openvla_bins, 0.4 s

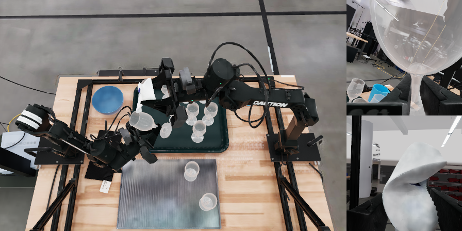R -73 -51 582, -94 10 -33, -23 -90 36, 39. L -51 40 794, 78 -63 2, 45 54 -71, 8. Camera 1047, -1 -42 -91

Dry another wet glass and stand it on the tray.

127 127 129 128 129 129 112 128 128 128 128 128 128 0
